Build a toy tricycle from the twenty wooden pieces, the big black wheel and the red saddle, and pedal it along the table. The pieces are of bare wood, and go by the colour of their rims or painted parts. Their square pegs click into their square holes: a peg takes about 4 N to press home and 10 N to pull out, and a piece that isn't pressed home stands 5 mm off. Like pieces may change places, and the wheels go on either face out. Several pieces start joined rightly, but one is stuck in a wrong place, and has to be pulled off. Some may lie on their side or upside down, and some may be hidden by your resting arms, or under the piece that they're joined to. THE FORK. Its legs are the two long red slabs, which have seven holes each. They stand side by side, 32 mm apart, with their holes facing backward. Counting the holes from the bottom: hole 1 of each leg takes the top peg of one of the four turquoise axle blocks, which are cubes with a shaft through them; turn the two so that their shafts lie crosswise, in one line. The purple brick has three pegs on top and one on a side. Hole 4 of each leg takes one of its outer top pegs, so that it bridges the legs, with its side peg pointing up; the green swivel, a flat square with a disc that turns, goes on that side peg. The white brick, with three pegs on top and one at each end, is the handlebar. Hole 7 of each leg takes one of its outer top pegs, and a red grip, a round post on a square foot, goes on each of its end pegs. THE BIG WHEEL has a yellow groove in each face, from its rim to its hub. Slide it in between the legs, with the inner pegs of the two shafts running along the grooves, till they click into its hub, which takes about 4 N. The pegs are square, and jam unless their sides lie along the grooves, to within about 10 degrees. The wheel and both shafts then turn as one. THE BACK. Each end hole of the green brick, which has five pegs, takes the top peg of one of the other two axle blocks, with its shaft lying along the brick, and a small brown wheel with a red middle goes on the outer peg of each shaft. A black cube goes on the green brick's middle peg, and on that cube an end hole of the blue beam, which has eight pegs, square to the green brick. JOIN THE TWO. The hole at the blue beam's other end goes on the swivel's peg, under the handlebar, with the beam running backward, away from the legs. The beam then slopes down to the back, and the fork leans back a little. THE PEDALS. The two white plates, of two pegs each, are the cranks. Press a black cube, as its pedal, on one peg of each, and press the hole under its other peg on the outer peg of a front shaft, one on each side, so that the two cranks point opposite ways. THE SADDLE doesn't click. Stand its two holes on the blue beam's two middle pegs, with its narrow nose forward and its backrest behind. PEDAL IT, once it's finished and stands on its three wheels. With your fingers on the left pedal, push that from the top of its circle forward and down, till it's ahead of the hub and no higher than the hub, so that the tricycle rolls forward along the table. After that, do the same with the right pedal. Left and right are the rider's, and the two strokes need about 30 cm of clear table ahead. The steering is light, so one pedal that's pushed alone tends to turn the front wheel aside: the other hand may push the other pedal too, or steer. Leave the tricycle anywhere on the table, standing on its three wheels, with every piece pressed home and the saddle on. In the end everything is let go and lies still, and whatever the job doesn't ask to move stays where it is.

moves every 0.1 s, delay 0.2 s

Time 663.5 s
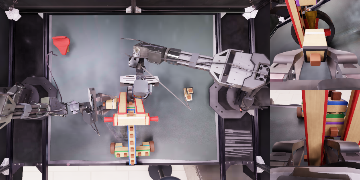C588 R506680239498556417600505501031 L481698241593534516501456590030

R501510502 L502495501
R501510502 L502495501
R501510502 L503493501
R501510502 L502493501
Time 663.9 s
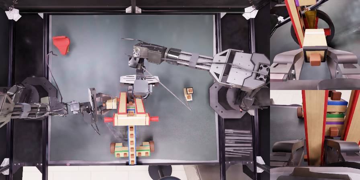C588 R506680239499556417600505501031 L481697241592535515502456590030

R501510502 L503493501
R501510502 L503493501
R501510502 L503493501
R501510502 L503491501
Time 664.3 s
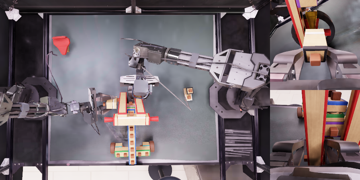C588 R506680239499556417600505501031 L481697241592536515502456590030

R501510502 L503492501
R501510502 L503491501
R501510502 L502493501
R501510502 L502492501
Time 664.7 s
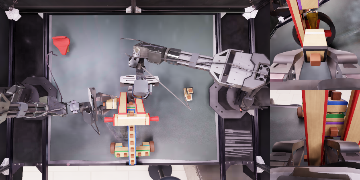C588 R506680239499556417600505501031 L481696241592536515502456590030

R501510502 L502494501
R501510502 L502495500
R501510502 L502496501
R500510502 L502496500
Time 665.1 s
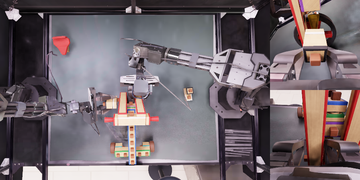C588 R506680239499556417600505502031 L481695241592536515502456590030

R501510502 L502496500
R501510502 L502496500
R501510502 L502496500
R501510502 L502496500
R500510502 L502496500
R500510502 L500499500498500499490
R501510502 L498503500496500499490
R501510502 L496505500494500499490
R500510502 L494509500494500499490
R501510502 L492512499495500500490
R501510502 L491514500495500501490
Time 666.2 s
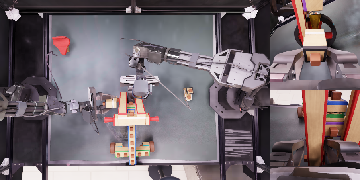C588 R506680239499556417600505502031 L481695242593534514501461592030

R501510503 L494511500497500502490
R501510503 L497507502
R502509502 L499504501
R502510502 L502502500
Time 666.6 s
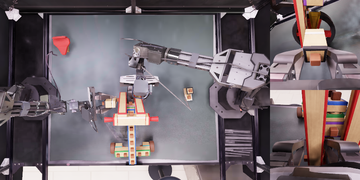C588 R505680239498556417600505501031 L480697241593534513500465594030

R502510502 L504500500
R502510502 L505499501
R502510502 L504497501
R501510502 L503496500
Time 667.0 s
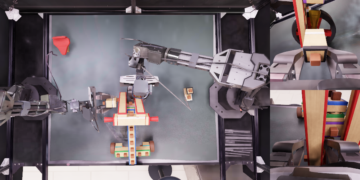C588 R505680239498556417600505501031 L481698242593536513500466594030

R501510502 L503495500
R501510502 L503494501
R501510502 L502494500
R501510503 L503493501
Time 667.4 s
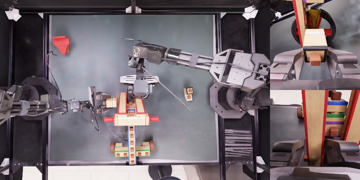C588 R506680239498556417600505501031 L481698242592537512501466594030

R501510503 L503493500
R501510502 L503493500
R501510502 L502493500
R501510502 L502492500
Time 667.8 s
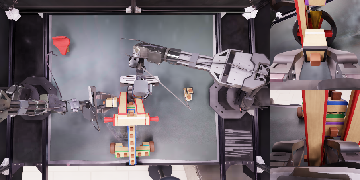C588 R506680239499556417600505501031 L481697242592537513501466594030

R501510502 L502492499
R501510502 L503492499
R501510502 L502493500
R501510502 L502493500
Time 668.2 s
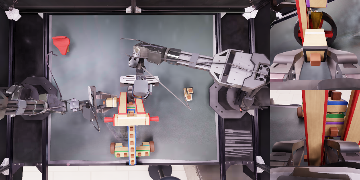C588 R506680239499556417600505501031 L481696242592537513501466594030

R501510502 L502493500
R501510502 L502494500
R501510502 L502495499
R501510502 L502495500
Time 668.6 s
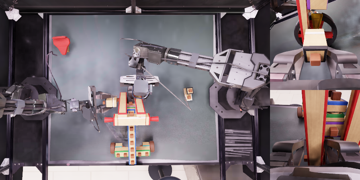C588 R506680239499556417600505501031 L481695242592537513501466594030

R501510502 L502495500
R501510502 L502495500
R501510502 L502495500
R501510502 L502496499
R501510502 L502496500
R501510502 L502496500
R501510502 L502496500
R501510502 L502496500
R501510502 L502496499
R501510502 L502496500
R501510502 L502496500
R501510502 L502496500
R501510502 L502496500
R501510502 L502496500
R501510502 L502496499
R501510502 L502496500
R501510502 L502496500
R501510502 L502496499
R501510502 L502496500
R501510502 L502496500
R501510502 L502496499
R501510502 L500499499
R501510502 L498503498
R501510502 L496506497
R500510502 L495508496
R500510503 L493511495
R500510502 L492514494
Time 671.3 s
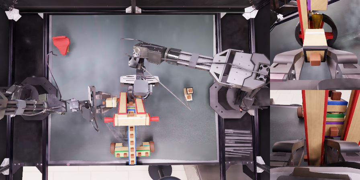C588 R506680239499556417600505502031 L481695242593535513500465594030

R501510502 L494510495
R501510502 L497506496
R501510502 L500503497
R502510502 L502502498
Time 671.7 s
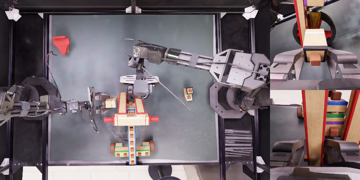C588 R506680239498556417600505501031 L480697241593534513499465594030

R502510502 L504500498
R501510502 L506498498
R502510502 L505497499
R501510502 L504495499
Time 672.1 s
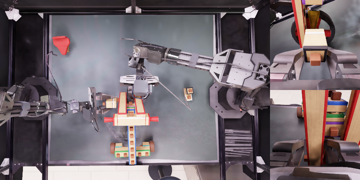C588 R506680239498556417600505501031 L481698241592536513500466594030

R501510503 L503494500
R501510502 L503493500
R501510503 L503493500
R501510503 L503492500
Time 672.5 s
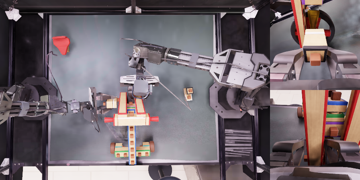C588 R506680238499556417600505502031 L481697241592537513501466594030

R501510503 L503492500
R501510502 L504492500
R500510502 L504492500
R501510503 L503491501
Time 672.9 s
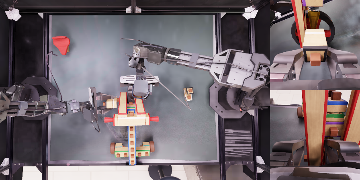C588 R506680238499556417600505502031 L481697241592537512501466594030

R501510502 L503491501
R501510502 L503490501
R500510502 L503491500
R500510502 L503492501
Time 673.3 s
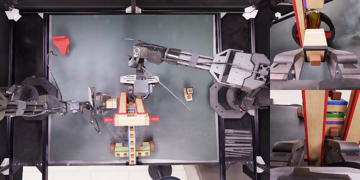C588 R506680239499556417600505502031 L481696241592537512501466594030

R500510502 L503493500
R500510502 L503494500
R500510502 L502495500
R500510502 L503496500
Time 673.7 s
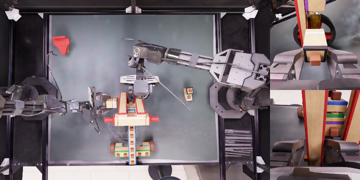C588 R506680239499556417600504502031 L481695241592537513501466594030

R500510502 L503496500
R500510503 L503495500
R500509502 L503495500
R500510502 L503495500
R500510502 L502496500
R500510503 L502496500
R500510503 L503496500
R500510502 L503496500
R500510502 L503496500
R500510502 L501499500498500499490
R500510502 L498503500496500499490
R500510502 L496506500494500499490
R500510502 L494510501494500499490
R500510502 L492513501495500500490
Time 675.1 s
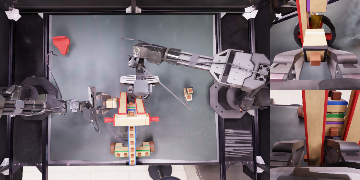C588 R506680239499556417600504502031 L481695241593536512500469595030

R500510503 L490516501495500501490
R501510502 L494511500497500502490
R501510503 L497507501
R501510503 L500504501
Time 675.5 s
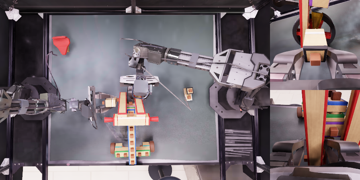C588 R506680239498556417600505501031 L480697241593535510499475597030

R501510503 L502501500
R501510502 L505499500
R502510503 L506497500
R502510503 L504496500
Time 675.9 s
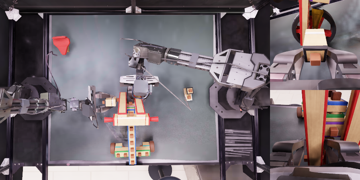C588 R505680239498556417600505501031 L480698242592537509500476597030

R501510502 L503495500
R501510503 L503494500
R501510502 L503494501
R501510503 L503493500
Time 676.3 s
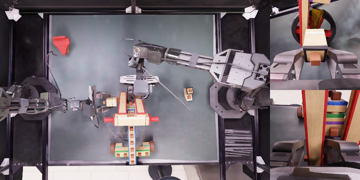C588 R506680238499556417600505501031 L481698242592538509500476597030

R501510503 L503493501
R501510503 L503492501
R501510502 L503492501
R501510503 L503492501
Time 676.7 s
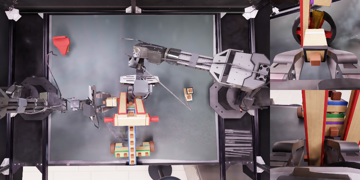C588 R506680238499556417600505501031 L481697242592538509500476597030

R501510502 L503492500
R501510502 L503492501
R501510502 L502493501
R501510503 L503493501
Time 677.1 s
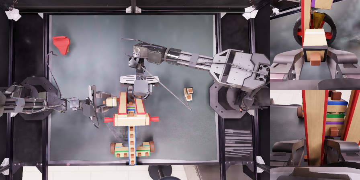C588 R506680238499556417600505502031 L481696242592538509500476597030

R501510502 L503492501
R501510502 L503494502
R501510502 L503495501
R501510502 L502496501
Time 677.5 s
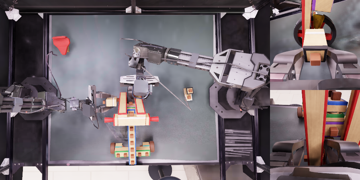C588 R506680239499556417600505502031 L481695242592538509501476597030

R501510503 L502496501
R501510502 L503496501
R501510502 L502496501
R501510502 L503496501
R501510502 L503495501
R501510502 L503496501
R501510502 L503496501
R500510503 L502496501
R501510502 L502496501
R501510502 L503496501
R501510502 L502496501
R501510502 L502496501
R500510502 L503496501
R501510502 L502496501
R501510502 L502496501
R501510503 L503496501
R501510502 L502496501
R500510502 L502496501
R501510502 L502496501
R500510502 L502496500
R501510502 L502496501
R501509502 L503495501
R501510502 L501499500504500498490
R501510502 L498503499508500499490
R500510502 L496507497511500499490
R500510502 L494511497511501500490
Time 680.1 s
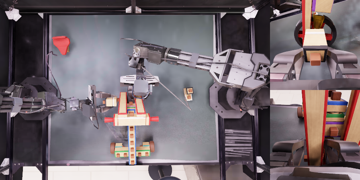C588 R506680239499556417600505502031 L481694242592537510500473596030

R500510502 L492513496511501501490
R500510502 L491515496512501501490
R501510502 L493511496508501502490
R501510502 L497506496504501502490
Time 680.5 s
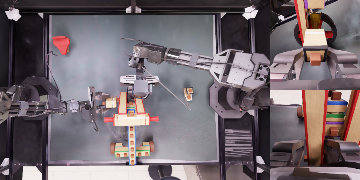C588 R506680239499556417600505501031 L481696242593534514499463593030

R502510502 L500503499
R501510502 L502501498
R501510502 L505498498
R501510502 L506497498
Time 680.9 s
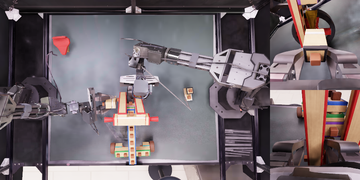C588 R505680239498556417600505501031 L480698241593534516500456590030

R502510502 L505496500
R501510502 L504495500
R501510502 L503494500
R501510502 L503492501
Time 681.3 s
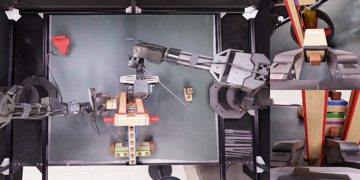C588 R506680239499556417600505501031 L481698241592535516502456590030

R501510502 L503492501
R501510502 L504492501
R501510502 L503492501
R501509502 L503491501
